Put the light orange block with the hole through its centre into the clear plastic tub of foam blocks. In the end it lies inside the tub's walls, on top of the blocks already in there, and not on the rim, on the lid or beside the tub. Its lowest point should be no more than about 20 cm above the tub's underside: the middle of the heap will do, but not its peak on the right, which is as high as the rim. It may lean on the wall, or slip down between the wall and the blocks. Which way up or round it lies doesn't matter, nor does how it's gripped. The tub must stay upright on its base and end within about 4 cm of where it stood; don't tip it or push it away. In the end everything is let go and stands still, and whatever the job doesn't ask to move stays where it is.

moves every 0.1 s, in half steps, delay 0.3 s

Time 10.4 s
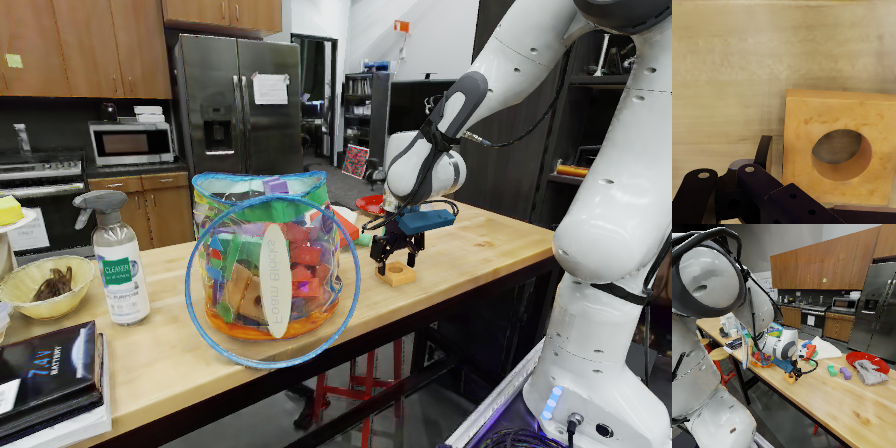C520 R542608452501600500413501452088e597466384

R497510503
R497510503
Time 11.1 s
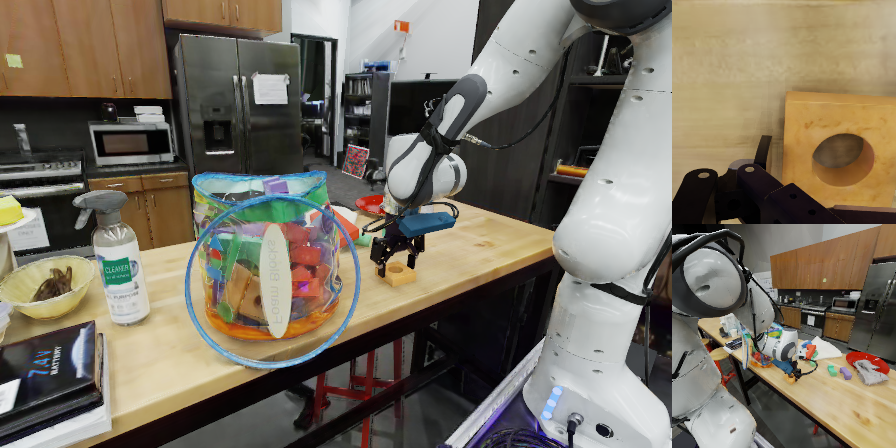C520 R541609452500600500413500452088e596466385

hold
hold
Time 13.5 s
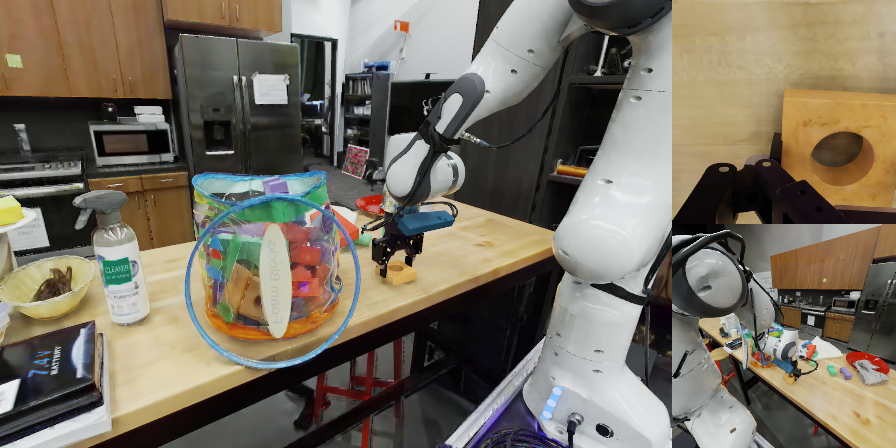C520 R541606452501600499412500452073e598466383

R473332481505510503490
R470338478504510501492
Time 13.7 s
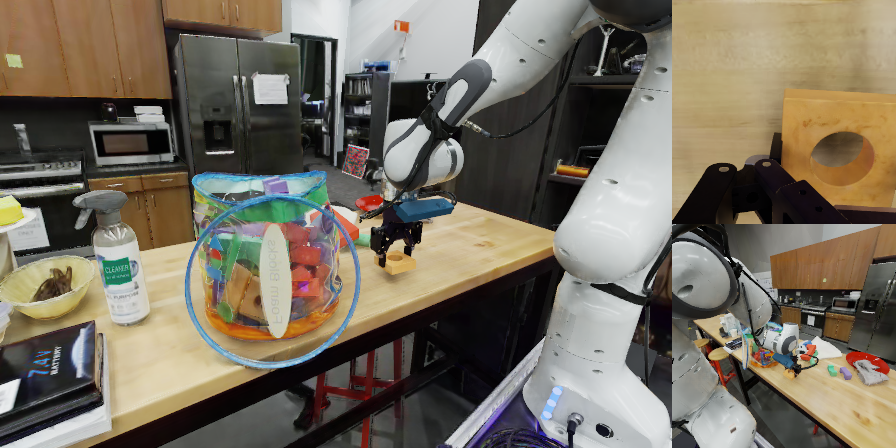C520 R539596453501600498412500452072e602465378

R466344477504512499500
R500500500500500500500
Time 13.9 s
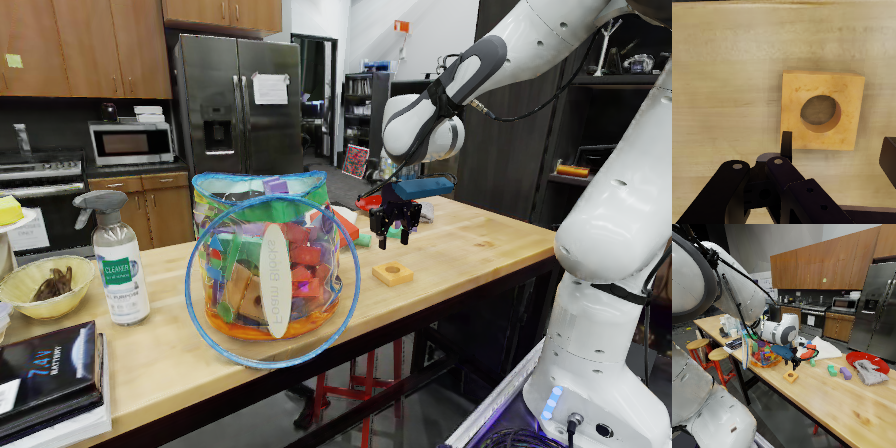C520 R537583452500600498412499452054e607465372

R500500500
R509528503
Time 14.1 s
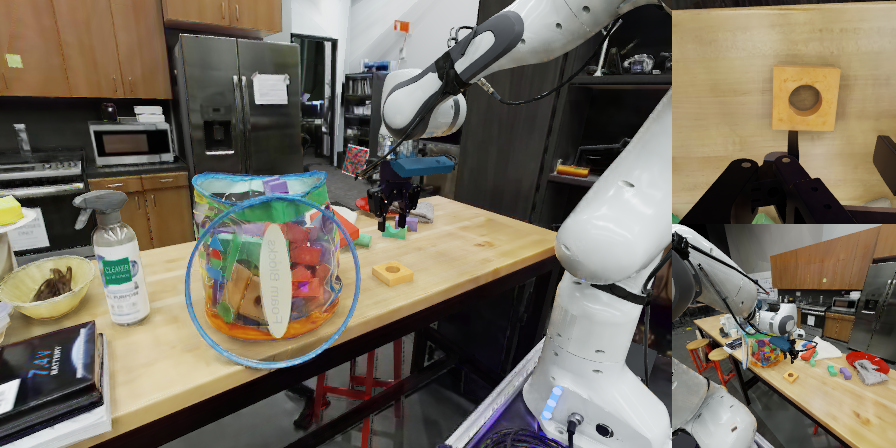C520 R535574450500600498412499453055e610465369

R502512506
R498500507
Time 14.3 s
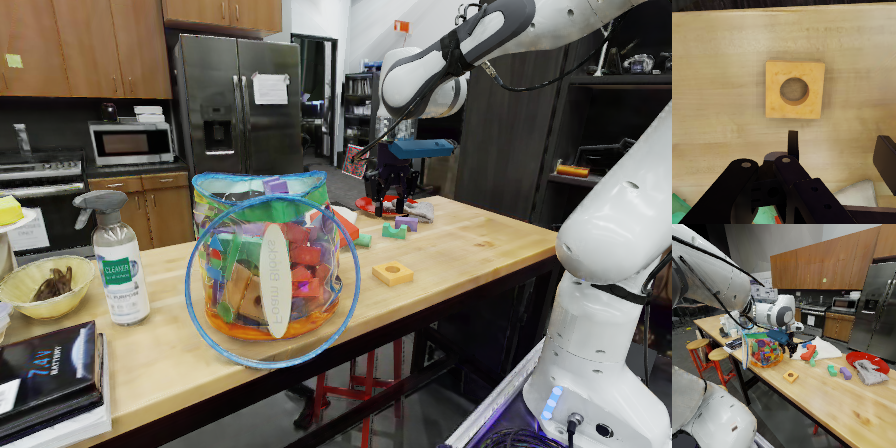C520 R535570449499600498412499453055e612466367

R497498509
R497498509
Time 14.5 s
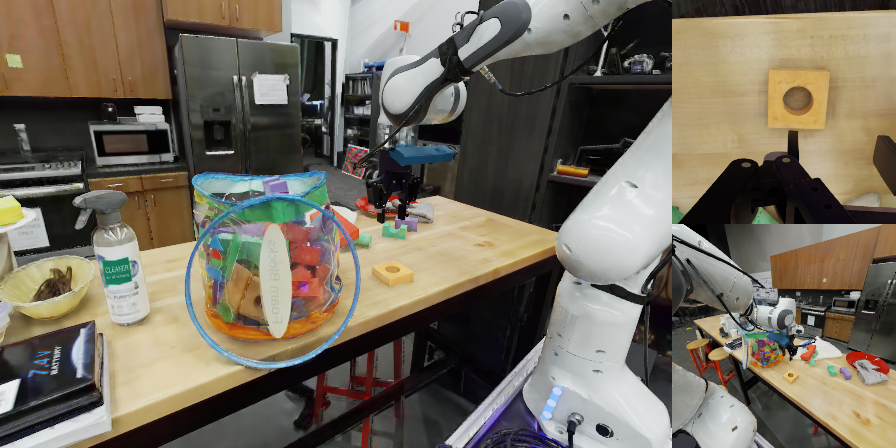C520 R535571449500600497412499453055e611466367

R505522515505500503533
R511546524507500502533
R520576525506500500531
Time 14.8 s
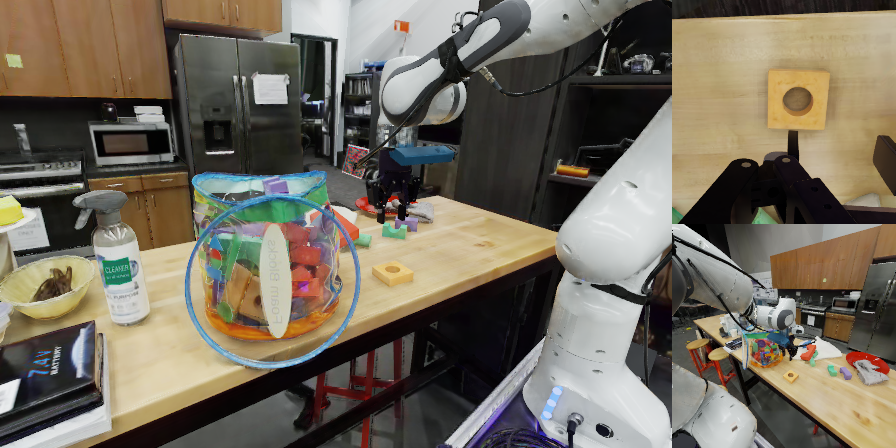C520 R535571449500600497412499453055e611466368

R524590524506500498521
R523590522506500498512
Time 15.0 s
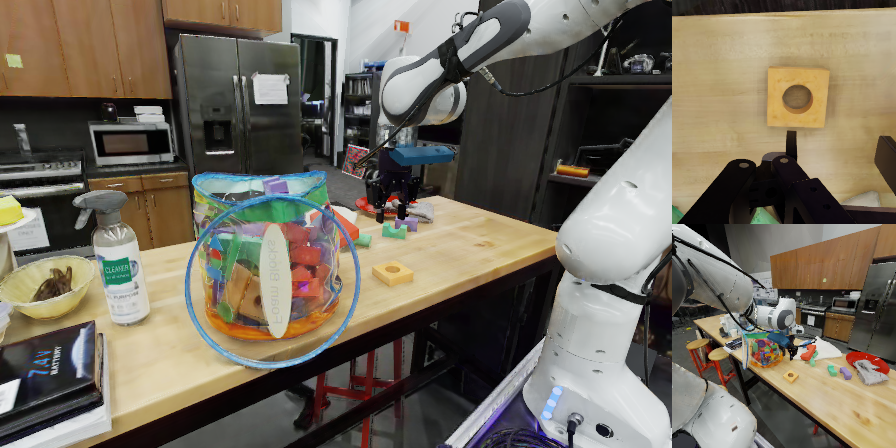C520 R535572450499600498412498453067e611466368

R521576521506500498500
R518562518506498498500
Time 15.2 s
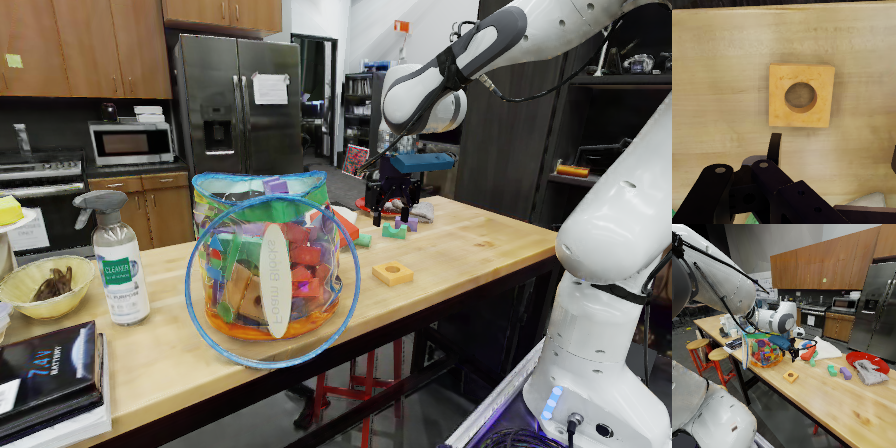C520 R536578451498600499412498453086e609465370

R515548514505498496500
R514540512505498496500
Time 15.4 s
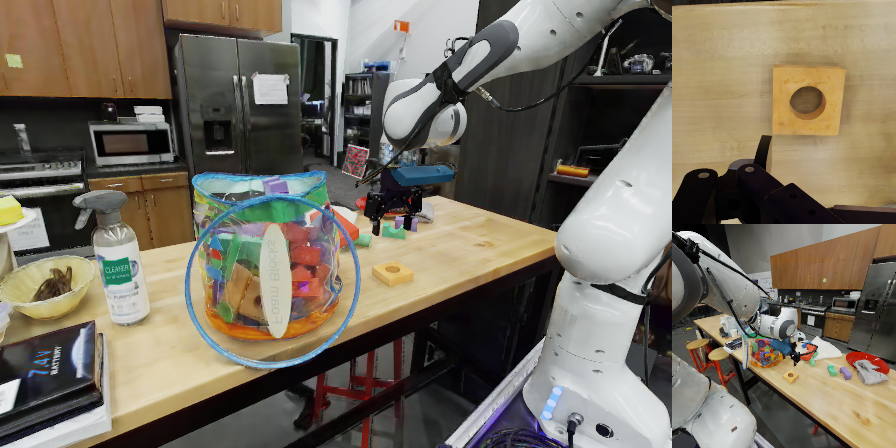C520 R537584452498600499412498453088e607465372

R512532511506498498500
R512530511506498498500
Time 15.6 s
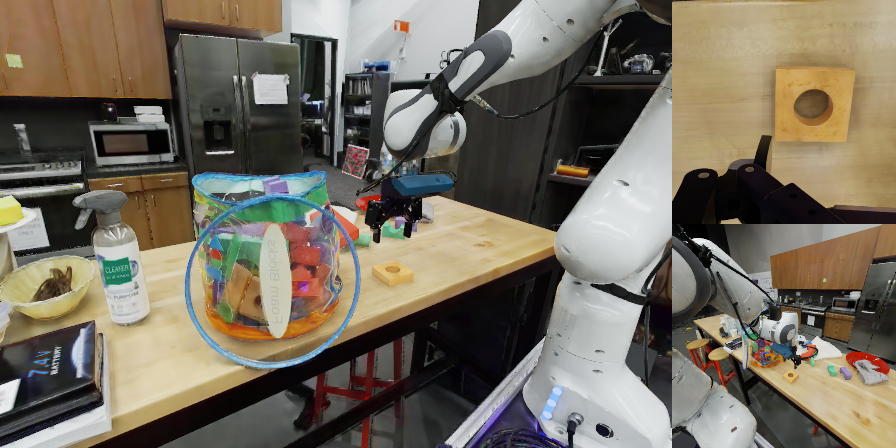C520 R537587452498600499412498453088e606465374

R512528511506498498500
R513526509505498496500
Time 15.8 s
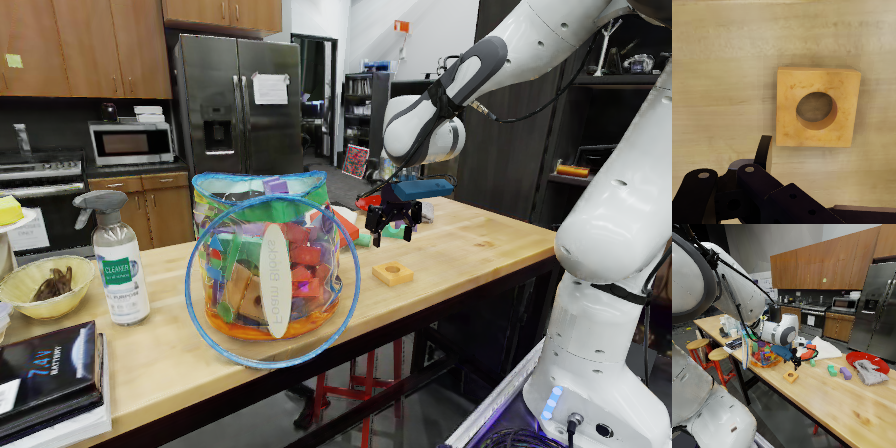C520 R537590453498600499412498453088e605465375

R513526509
R511520509
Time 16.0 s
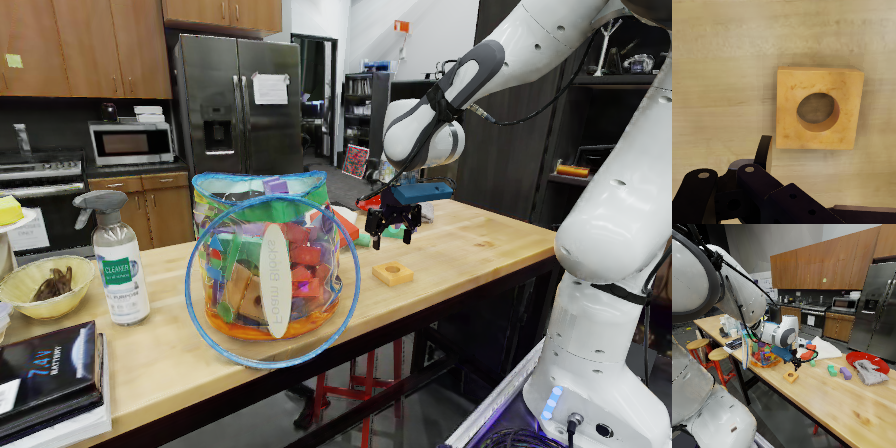C520 R537592453498600500412498453088e604465376

R511516509
R511510509
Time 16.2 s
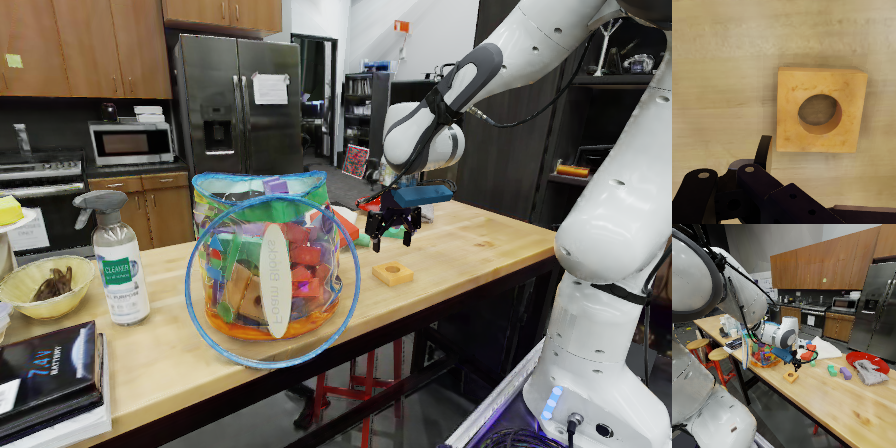C520 R537594453498600500412498453088e603465377

R511508509
R511506507
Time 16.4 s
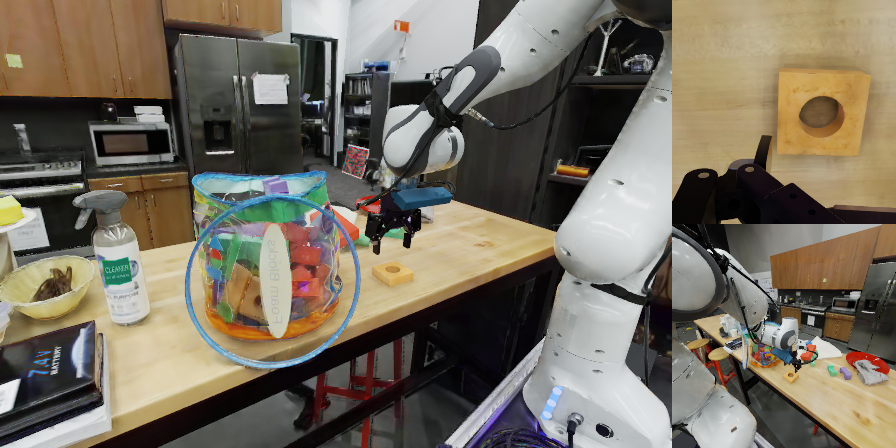C520 R537595453499600500412499453088e603465378

R511506507
R508504506
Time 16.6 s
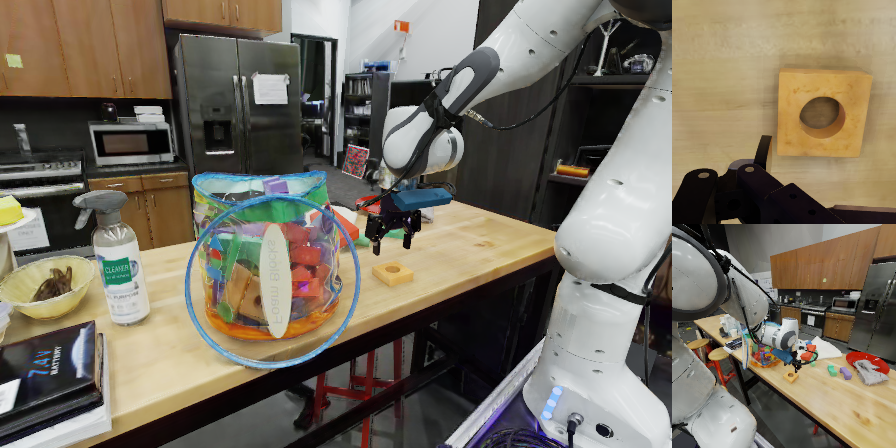C520 R538595453499600500412499453088e602465378

R505504503
hold
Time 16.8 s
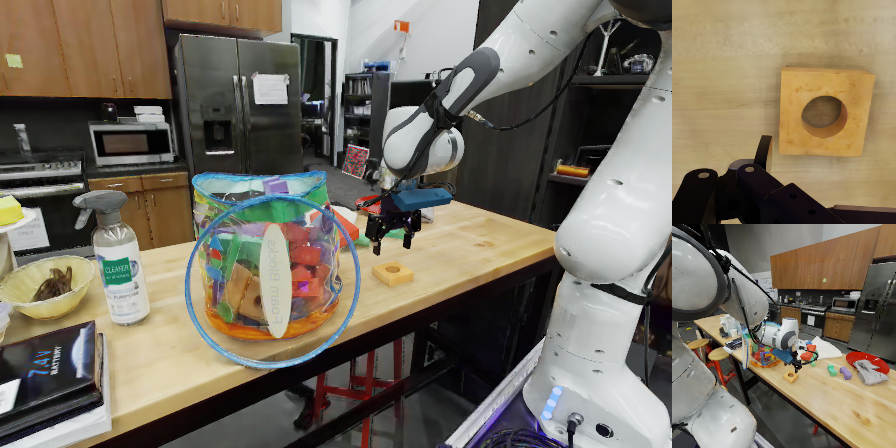C520 R538595454499600500412499452088e602465378

hold
hold
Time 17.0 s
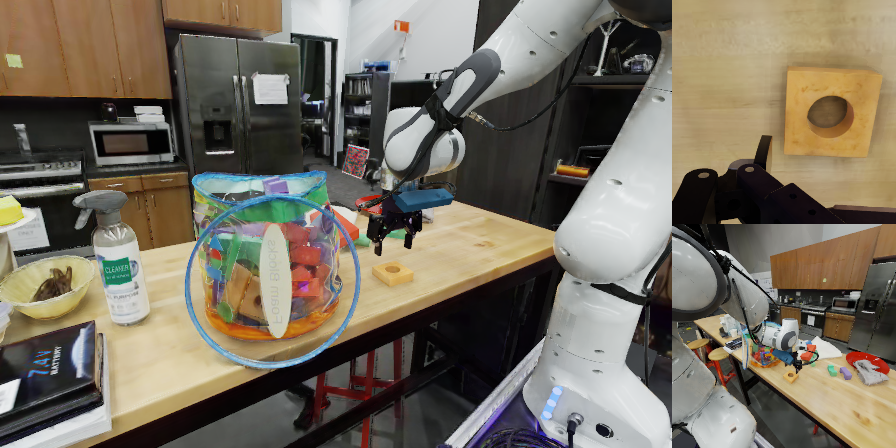C520 R539595454499600501412500452088e602465378

hold
hold
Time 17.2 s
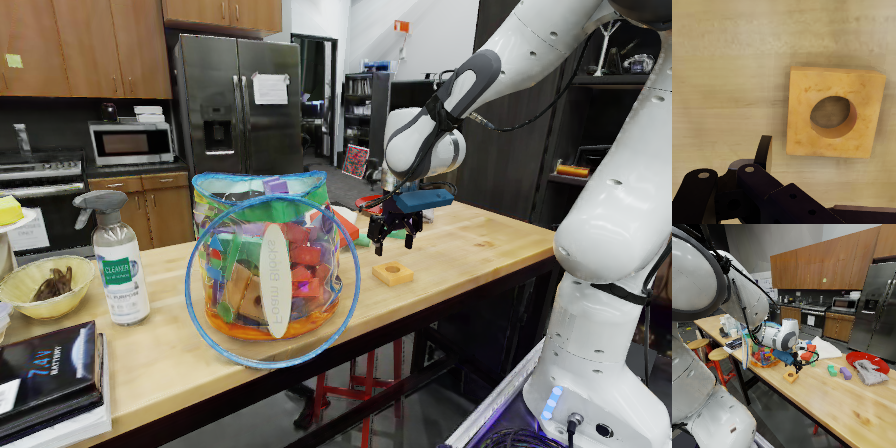C520 R539596454500600502412500452088e602465378

hold
hold
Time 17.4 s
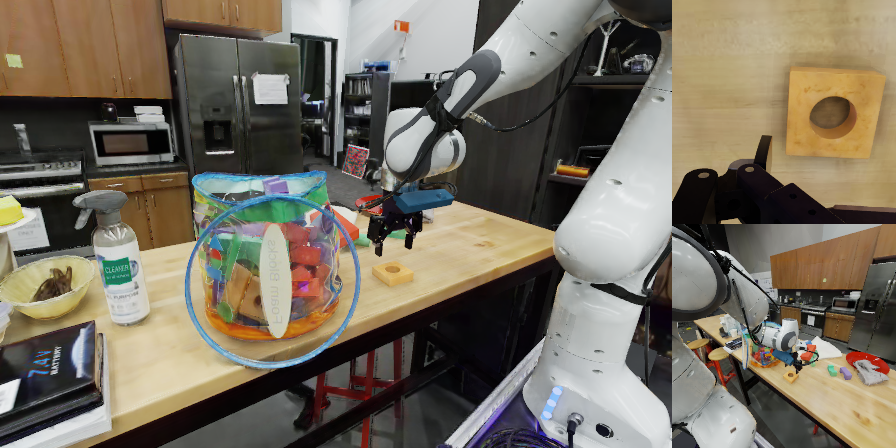C520 R539596454500600502412500452088e602465378

hold
hold
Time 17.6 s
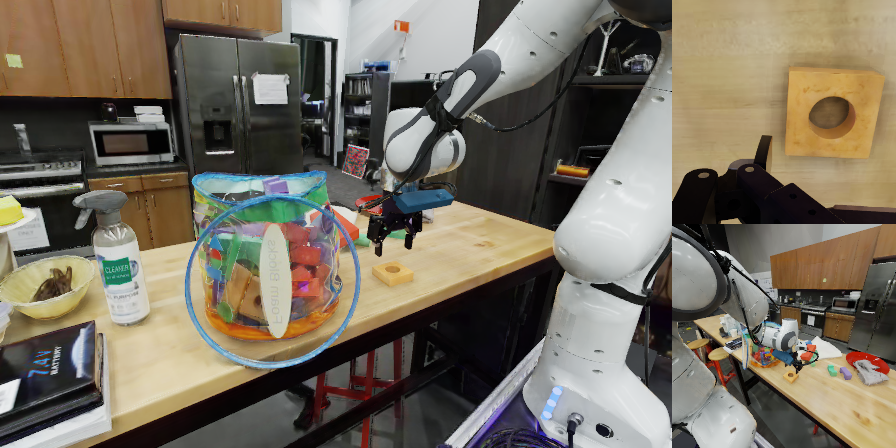C520 R539596454500600502412501452088e602465378

R499522498
R498542494
